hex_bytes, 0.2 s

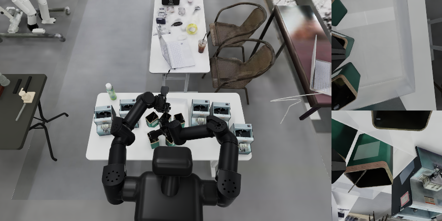R -47 1285 627, -36 63 69, -29 -77 56, 0. L 1 1254 688, 22 95 24, 96 -16 -23, 2. Camera 1426, -1 88 48, 100 1 0

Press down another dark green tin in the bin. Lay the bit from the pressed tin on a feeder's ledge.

80180F7FC8008027F7FFF8358137598038027FFFFF
